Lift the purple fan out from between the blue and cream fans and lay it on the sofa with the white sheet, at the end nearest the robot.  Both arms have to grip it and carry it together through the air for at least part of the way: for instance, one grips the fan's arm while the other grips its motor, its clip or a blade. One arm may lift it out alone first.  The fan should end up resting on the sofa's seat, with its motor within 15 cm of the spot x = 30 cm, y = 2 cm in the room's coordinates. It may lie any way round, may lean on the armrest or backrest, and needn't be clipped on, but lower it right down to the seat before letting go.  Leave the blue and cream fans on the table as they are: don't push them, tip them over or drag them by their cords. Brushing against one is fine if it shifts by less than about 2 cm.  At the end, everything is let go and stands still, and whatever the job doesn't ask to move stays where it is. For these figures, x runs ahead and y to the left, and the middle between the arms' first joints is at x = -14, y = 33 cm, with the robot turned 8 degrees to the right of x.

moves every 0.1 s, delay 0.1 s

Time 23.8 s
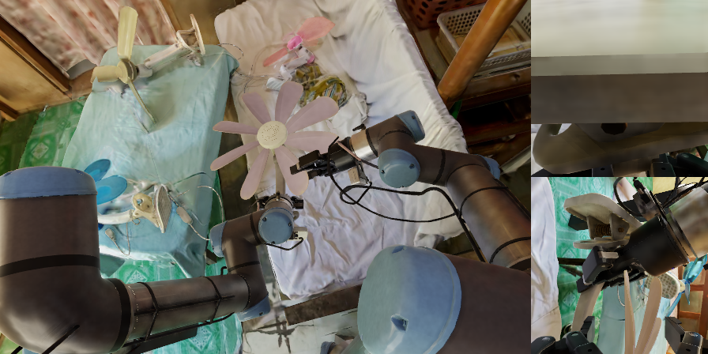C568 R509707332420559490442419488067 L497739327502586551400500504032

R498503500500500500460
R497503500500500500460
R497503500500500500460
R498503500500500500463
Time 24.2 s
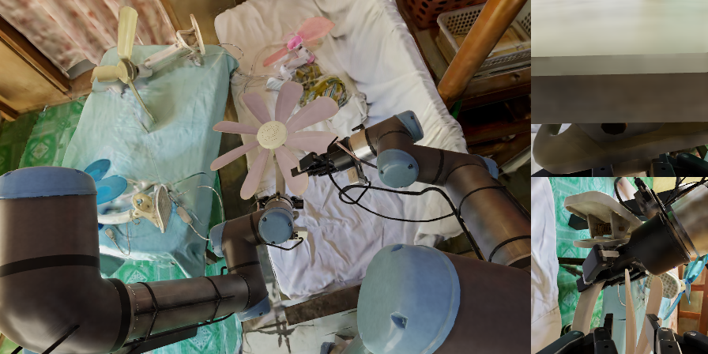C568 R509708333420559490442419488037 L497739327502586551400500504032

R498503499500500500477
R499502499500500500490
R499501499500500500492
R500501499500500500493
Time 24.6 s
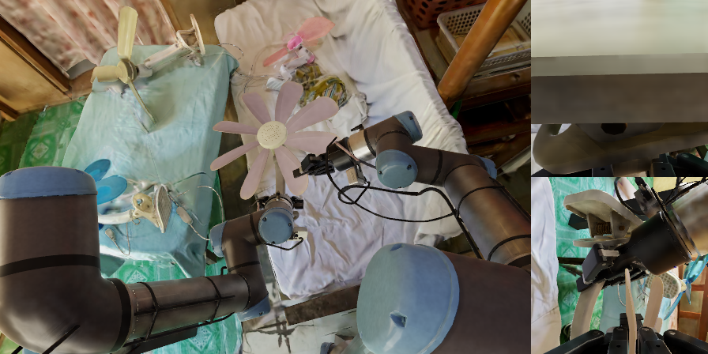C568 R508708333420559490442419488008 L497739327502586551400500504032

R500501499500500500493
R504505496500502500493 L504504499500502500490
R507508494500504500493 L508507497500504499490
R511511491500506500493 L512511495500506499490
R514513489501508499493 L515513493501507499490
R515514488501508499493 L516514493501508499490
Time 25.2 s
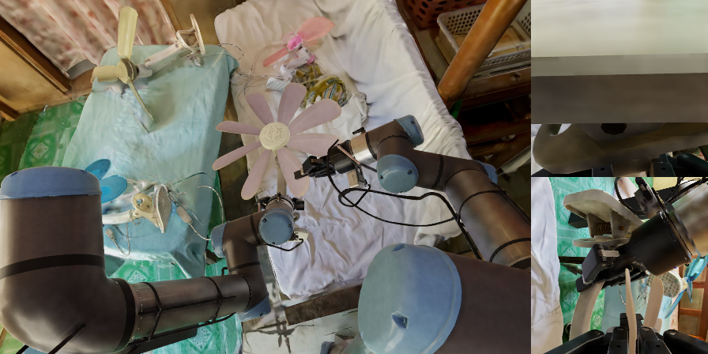C568 R510710332420559492442419490008 L498740327503586550400500507032

R516515487501509499493 L516515492501508499490
R516515487501509499493 L516515492500509499490
R514513489501508499493 L514513493500507499490
R514513489501507499493 L514513493500507499490
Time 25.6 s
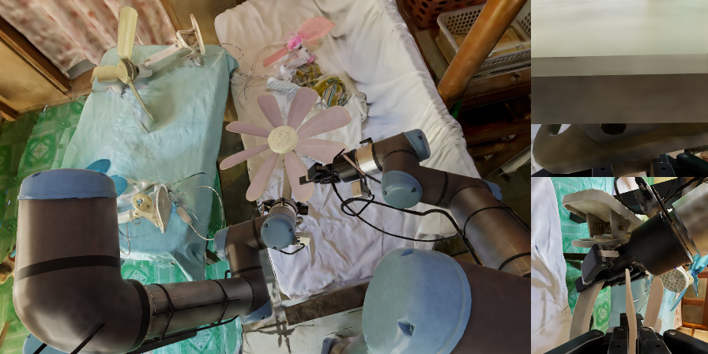C568 R513713329420560499441420493008 L502744325508586551401501513032

R514513489500507499493 L514513493500507499490
R515513488500508499493 L515514492501508499490
R516514487500508498493 L515515492501508498490
R516514487501509498493 L516515492501509498490
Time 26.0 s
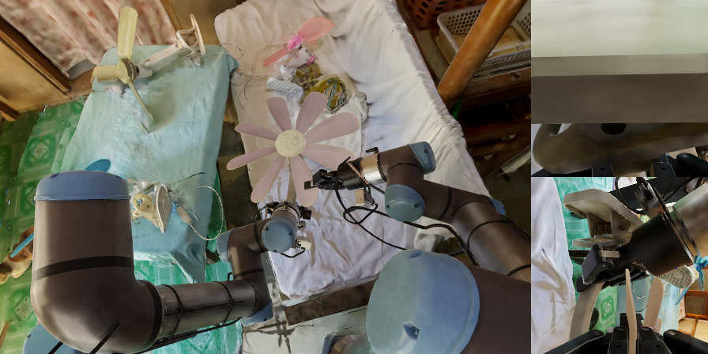C568 R516716327420560503440420496008 L505747324511586550402501519032

R516515487501509498493 L516516492501509498490
R516515487501509499493 L516516492500509499490
R514513489501507499493 L513514493500507499490
R513513489501507499493 L513514493500507499490
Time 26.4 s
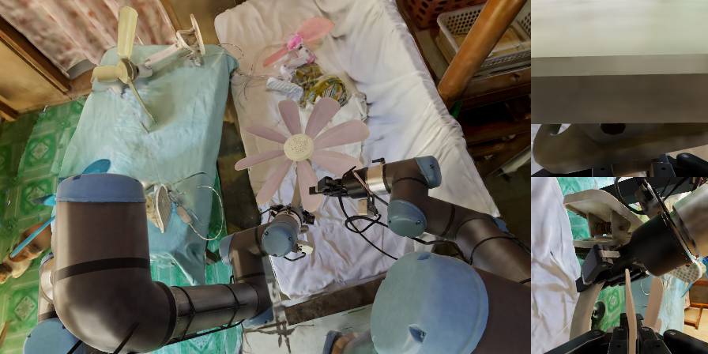C568 R520720324422561510439421500008 L509751322516585550404503527032

R513513489501507499493 L514514493500507499490
R514514488501508499493 L514515493501507499490
R514515488501508499493 L515516492501508499490
R515515488500508499493 L516516492501508499490
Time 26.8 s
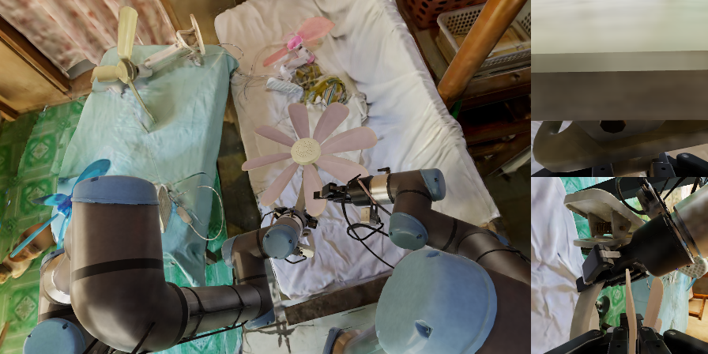C568 R523723321423562515438422503008 L512754320520585549405504532032

R515516488500508499493 L516517492500508499490
R515516488500508499493 L516517492500508499490
R512514489500507499493 L513515493500507499490
R511515489501507499493 L512516493500506500490
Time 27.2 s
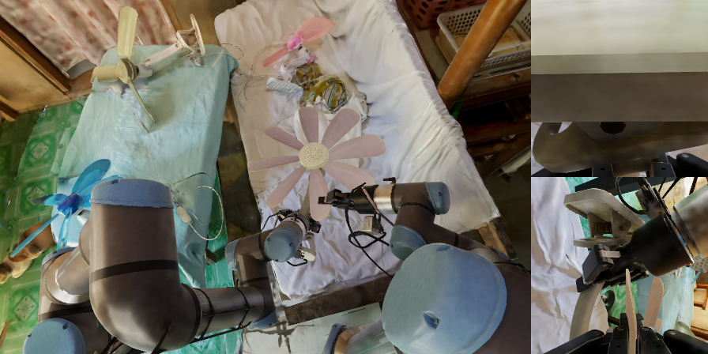C568 R527727319424562520438422507008 L516758318524585548408504539032

R511516490501506499493 L512517494500506500490
R511518490501506499493 L512519494500506500490
R511519490500506499493 L512520494500506500490
R511520490500506499493 L512521493500506499490
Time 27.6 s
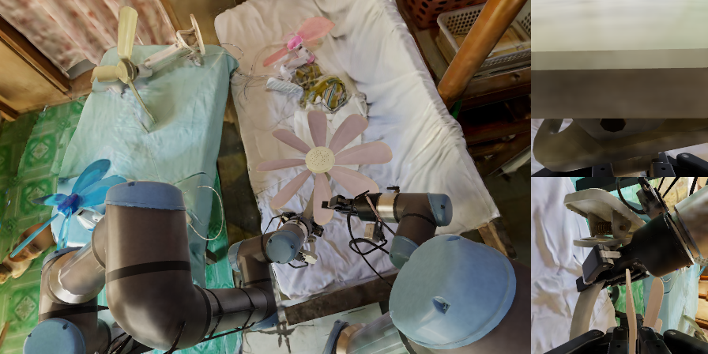C568 R530731316426563525437423510008 L519761317527584547410505543032

R511520490500506499493 L512521493500506499490
R511520490500505499493 L511521493500505499490
R510518491500505499493 L510519494500505500490
R508517492500504500493 L509518495500504500490
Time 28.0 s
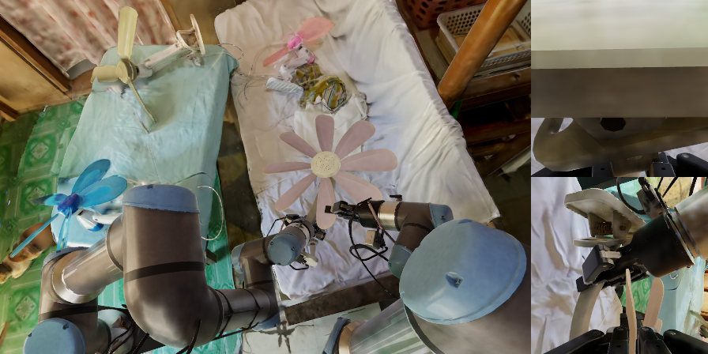C568 R532735314428563528437423512008 L522766315530584545412505548032

R507516494500503500493 L507517496
R506516495 L506517497
R505515495 L505516497
R504514496 L504515497
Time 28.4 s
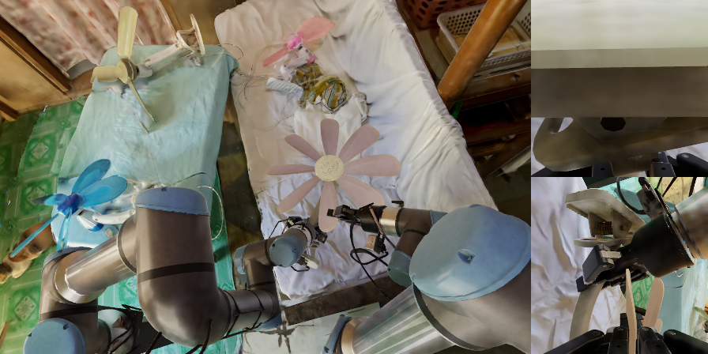C568 R534739313429563530437423514008 L524770314531584544414505550032

R503513496500501500493 L503514497500501500490
R503512496 L503513498
R502510497 L503512498
R502509497 L502510498
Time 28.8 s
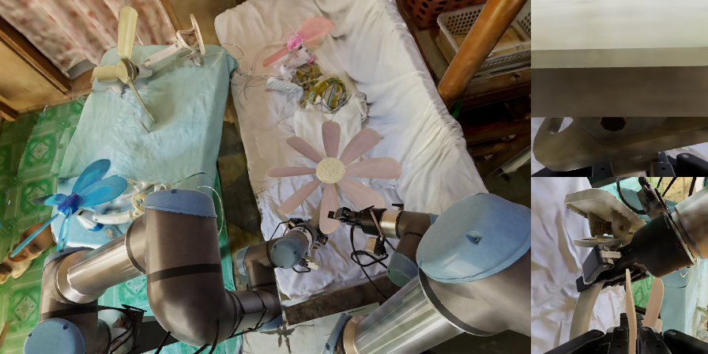C568 R535742312429563531438423514008 L525773313531584544414505551032

R502508497500501500493 L502509498
R502508497 L502509498
R502507497 L502508499
R502507498 L501508499500501500490
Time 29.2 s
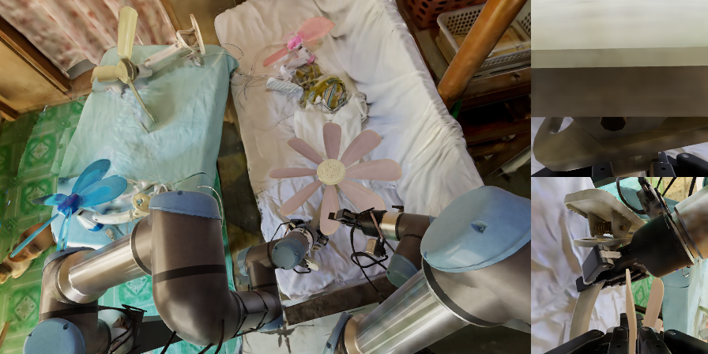C568 R536744312429563531438423515008 L526775313531584544414505551032

R501506498 L501507499
R501505498 L501506499
R501505498 L501506499
R501504498 L501505499
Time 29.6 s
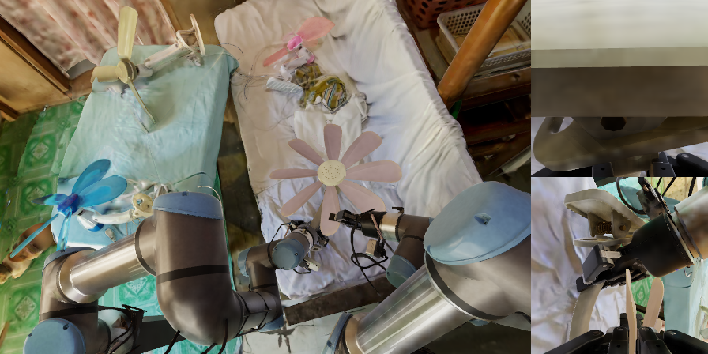C568 R536746311429563532438423515008 L526777313532584544414505551032

R501504498500501500493 L501505499
R501504498 L501505499
R501504498 L501505499
R501504498 L501505499
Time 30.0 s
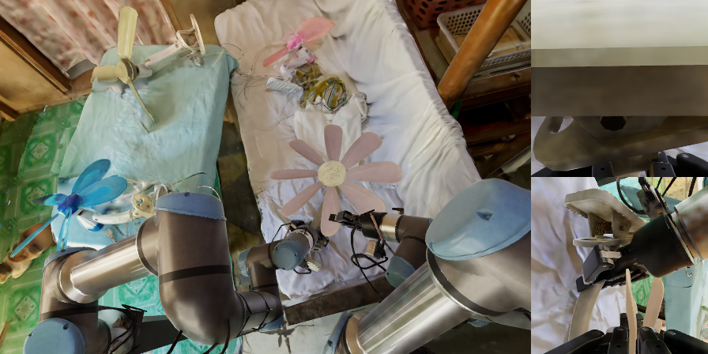C568 R536747311430563532438423515008 L526777313532584544415505552032

R501504498 L501505499
R501504498 L500505499
R501504498 L500505499
R501504499 L500505500
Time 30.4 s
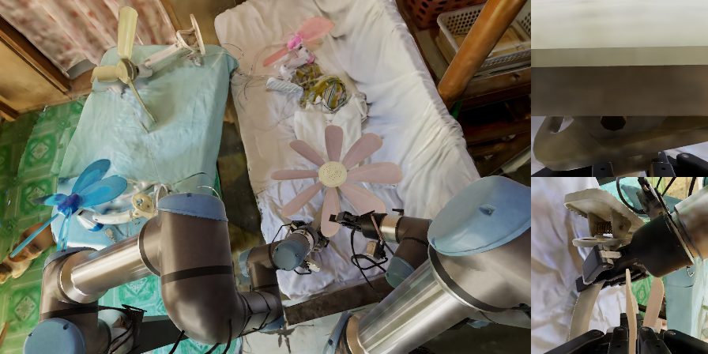C568 R537747311430563532438423515008 L527778312532584544415505552032

R500503499 L500504500
R500502499 L500503500
hold
hold
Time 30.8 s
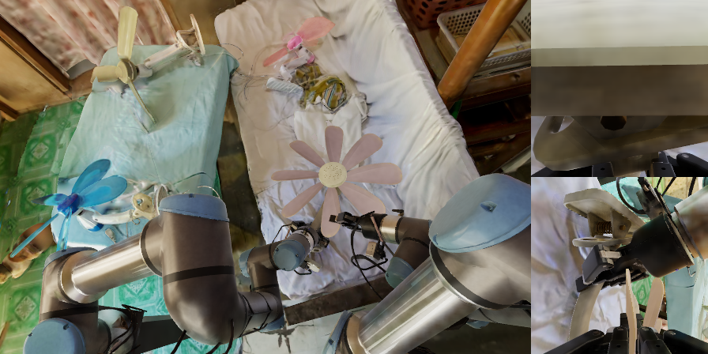C568 R537748311430563532438423515008 L527779312532584544415505552032

hold
R500501499 L499502500
R500502499 L499503500
R500503499 L499504500
R500504499 L499505500
R500504499 L499505500
R500504499 L499505500
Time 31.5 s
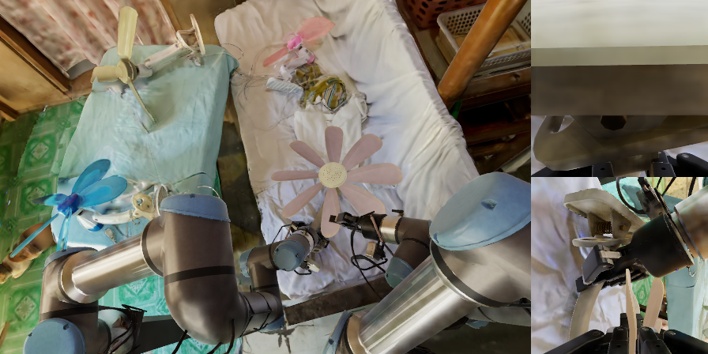C568 R537749311430563532438423515008 L527780312532584544415505552032

R500504499 L500505500
R500504499 L500505500
R500504499 L500505500
R500504499 L499505500
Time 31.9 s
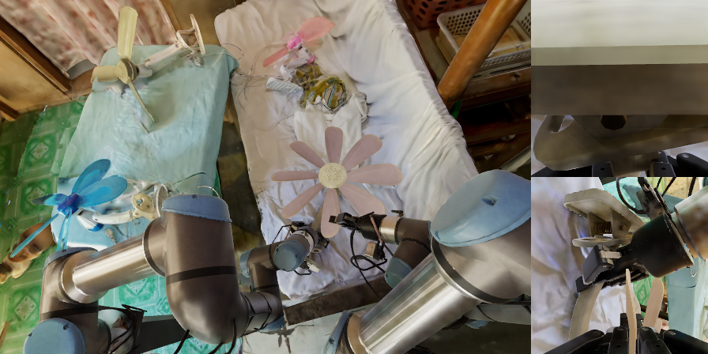C568 R537750311430563532438423515008 L527781312532584544415505552032

R500504500 L499505501
R500504500 L499505501
R500505500 L499505501
R500504500 L499505501
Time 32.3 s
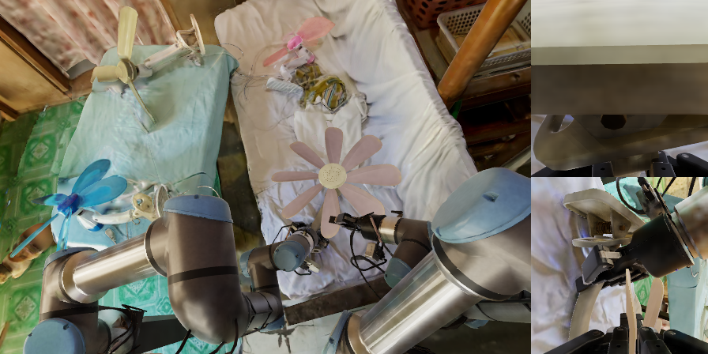C568 R537750311430563532438423515008 L527781312532584544415505552032

R500504500 L499505501
R500504500 L499505501
R500504500 L499505501
R500504500 L499505501
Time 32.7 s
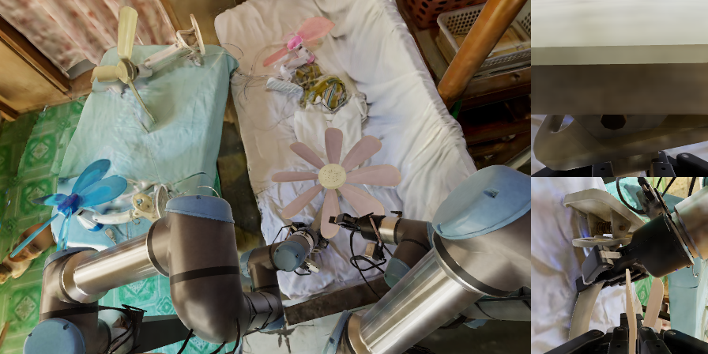C568 R537752311430563532438423515008 L527783312532584544415505552032

R500504500 L499505501
R500504500 L499505500
R500504500 L499505500
R500500500 L500500500
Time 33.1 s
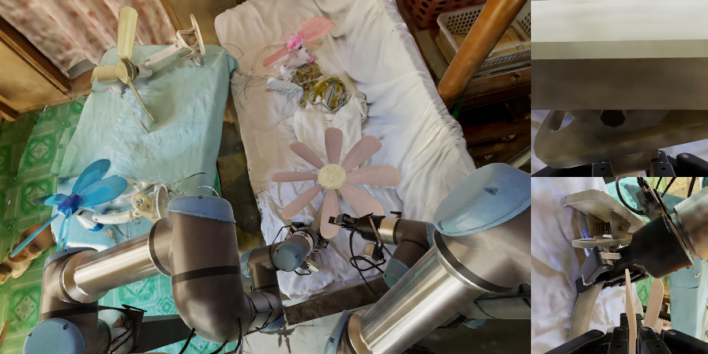C568 R537752311430563532438423515008 L527783313532584544415505552032

R500500500 L500500500
hold
hold
R500499500500500500536 L500500500500500500529
R500499500500500500536 L500500500500500500529
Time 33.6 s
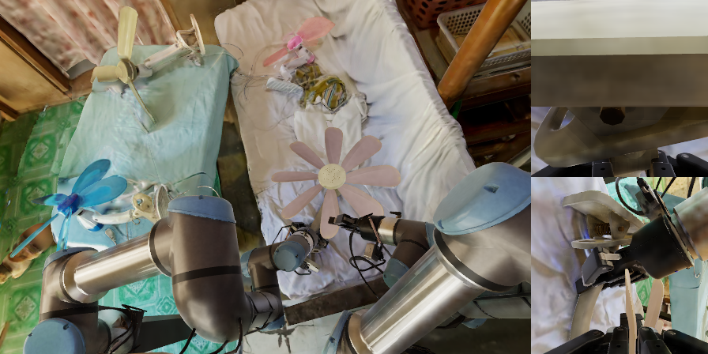C568 R537753311430563532438423516008 L527784313532584544415505552032

R500499500500500500536 L500500500500500500529
R500500500500500500536 L500500500500500500529
R500500500500500500525 L500500500500500500528
R500500500500500500511 L500500500500500500514
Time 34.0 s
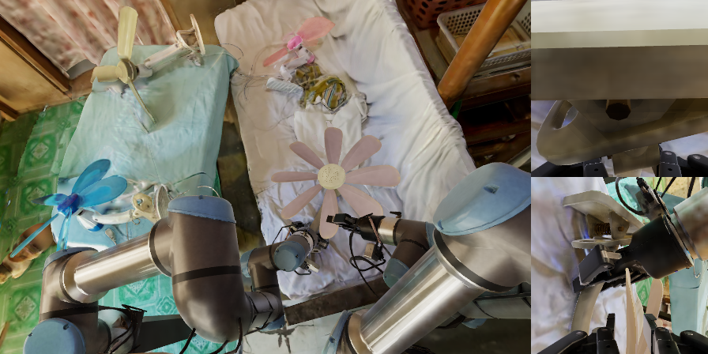C568 R537753311430563532438423516038 L527784313532584544415505552054

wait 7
R505496498 L498494497
R509492496 L495488493
R521481491 L489471485
R531471486 L484457478
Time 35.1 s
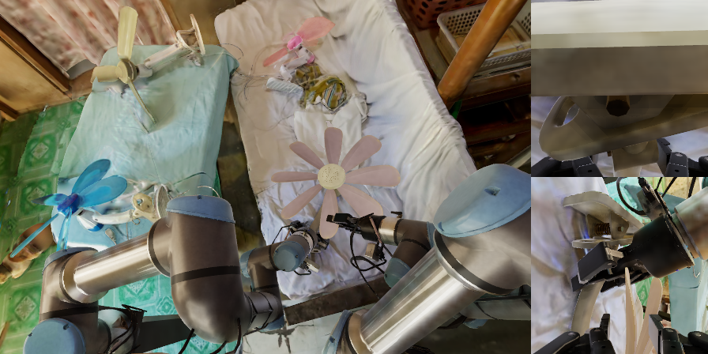C568 R538752310430563532438423516044 L527782312532584544415505552061

R535457483 L480442473
R535445483 L477431471
R528436485 L477427470
R521429488 L477425471
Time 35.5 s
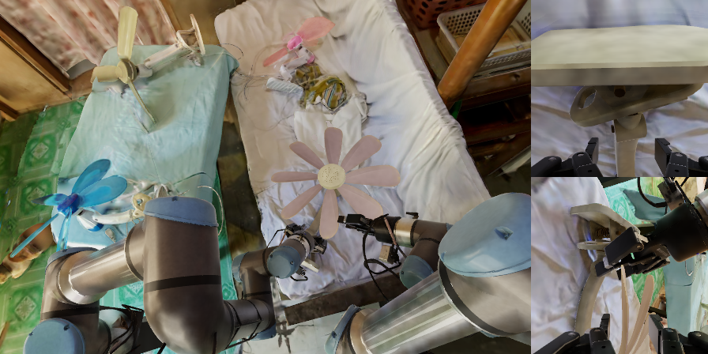C568 R544744308430563532438423516044 L523772307532584544415505552061

R514437492 L480437476
R509447495 L484448481
R505464497 L488466487
R503478498 L493479492
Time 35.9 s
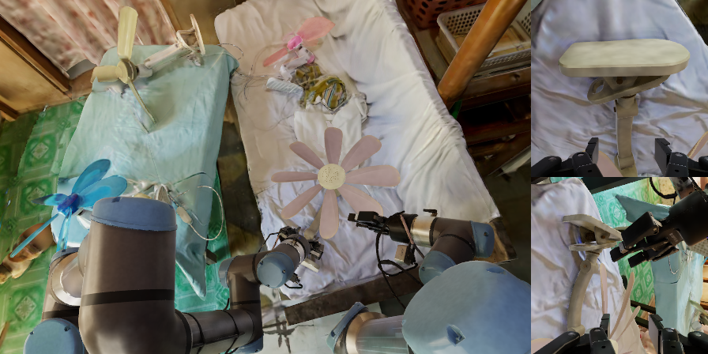C568 R549729305429563532438423516044 L518755301532584544415505552061

R502488499 L496489496
R502494499 L498495498
R501497500 L498498499
hold
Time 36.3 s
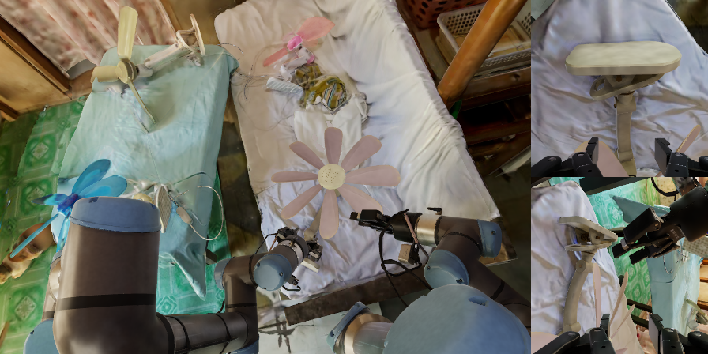C568 R550723304429563532438423516044 L517750299532584544415505552061

hold
hold
hold
hold
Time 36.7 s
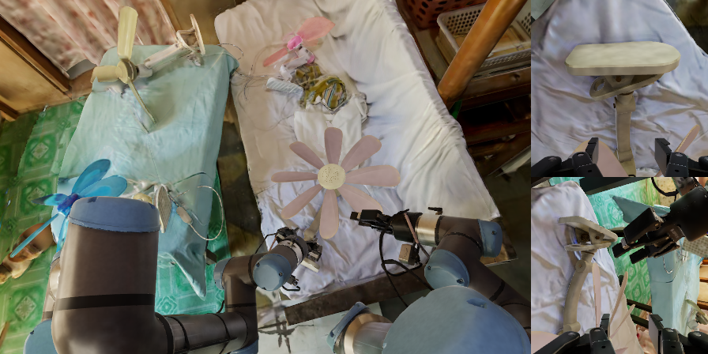C568 R550723304429563532438423516044 L517750299532584544415505552061

hold
hold
hold
hold
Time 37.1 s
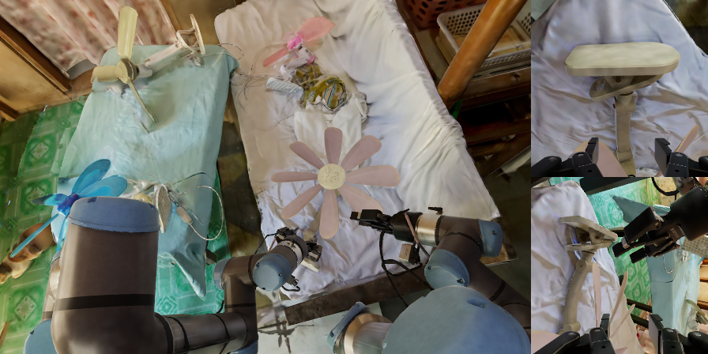C568 R550723305430563532438423516044 L516750299532584544415505552061

hold
hold
hold
hold
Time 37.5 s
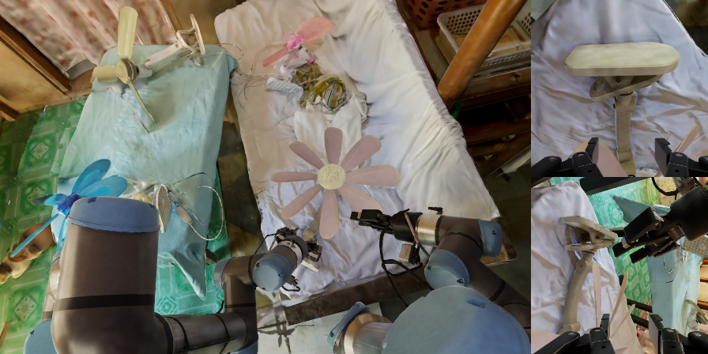C568 R550723305430563532438423516044 L516750299532584544415505552061

done
